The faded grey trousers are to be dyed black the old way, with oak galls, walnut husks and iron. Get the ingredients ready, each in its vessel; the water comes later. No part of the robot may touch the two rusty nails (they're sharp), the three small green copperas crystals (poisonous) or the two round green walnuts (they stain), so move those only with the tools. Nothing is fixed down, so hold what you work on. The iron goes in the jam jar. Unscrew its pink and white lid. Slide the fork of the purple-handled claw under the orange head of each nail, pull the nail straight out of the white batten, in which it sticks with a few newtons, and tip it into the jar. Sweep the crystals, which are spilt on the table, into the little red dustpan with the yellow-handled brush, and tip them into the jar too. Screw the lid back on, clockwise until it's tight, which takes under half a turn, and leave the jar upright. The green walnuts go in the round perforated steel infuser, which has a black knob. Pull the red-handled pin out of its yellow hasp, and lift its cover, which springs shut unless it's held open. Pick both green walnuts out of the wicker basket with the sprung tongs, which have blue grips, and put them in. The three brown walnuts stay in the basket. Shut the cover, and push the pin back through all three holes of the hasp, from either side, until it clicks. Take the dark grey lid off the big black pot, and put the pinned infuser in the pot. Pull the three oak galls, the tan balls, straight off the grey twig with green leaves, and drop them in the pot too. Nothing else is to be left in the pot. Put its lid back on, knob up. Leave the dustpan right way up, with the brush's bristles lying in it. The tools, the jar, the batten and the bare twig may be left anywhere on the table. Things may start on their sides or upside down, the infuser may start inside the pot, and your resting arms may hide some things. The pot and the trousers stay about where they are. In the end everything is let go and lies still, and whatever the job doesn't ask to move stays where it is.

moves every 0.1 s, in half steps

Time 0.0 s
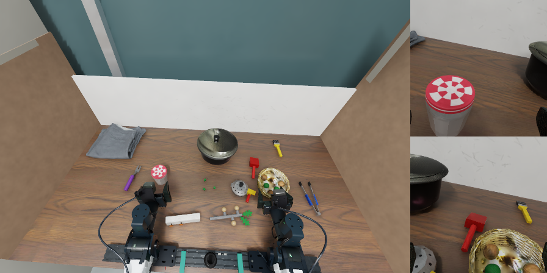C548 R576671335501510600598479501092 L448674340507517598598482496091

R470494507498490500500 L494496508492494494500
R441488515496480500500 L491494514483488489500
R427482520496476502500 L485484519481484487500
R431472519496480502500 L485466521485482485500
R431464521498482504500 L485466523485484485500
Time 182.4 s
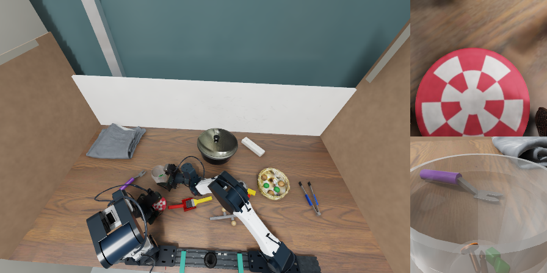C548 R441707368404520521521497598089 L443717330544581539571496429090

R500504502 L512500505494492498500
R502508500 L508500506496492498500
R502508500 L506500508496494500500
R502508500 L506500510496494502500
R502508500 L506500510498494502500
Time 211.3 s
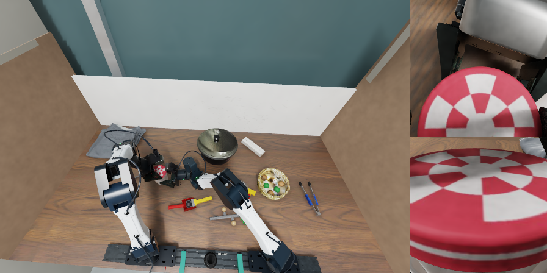C548 R441708367402520501500495600075 L444696368557582509528491405091

R499500512492510500490 L498500506
R499500514492512498490 L498500506
R499500514492512498490 L498500506
R499500514492512498490 L498500506
R499500514494510500490 L498500504
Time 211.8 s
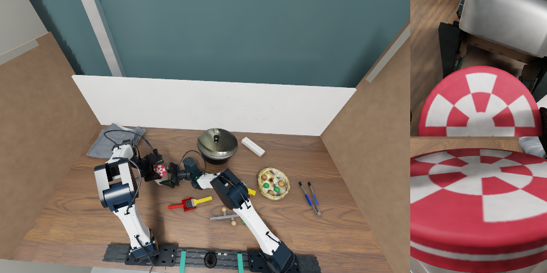C548 R441708368402520502501498600075 L443696369557582510529491405091

R499500512496508500490
R499500510500506500490
R498500508500506500517
R498500506500504500517
R500498506502502500513
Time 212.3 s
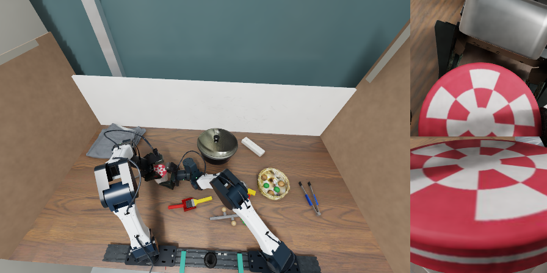C548 R441709368402521504504500600090 L443696369556582511530491405091

R500490504
R500486504
R500486502
R500486502
R500486502
R500486504
R498488504
R498488502 L500470502502500500500
R498488502 L498444506506500500500
R514484501 L482436507508502502500
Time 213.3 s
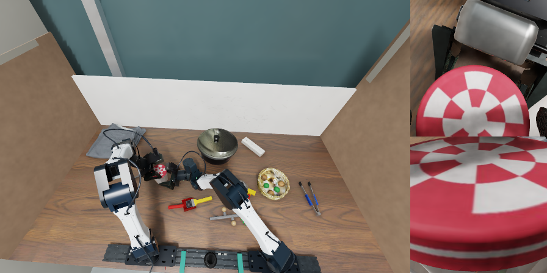C548 R441710368402521504504499600090 L443694368557582509530489405091

R532482502 L468440506510502503500
R548460494502498504500 L468452502510500501500
R560430495506498508500 L472458501510500501500
R544426500508496510500 L484466505510500501500
R552436497506496508500 L504476506508500500500
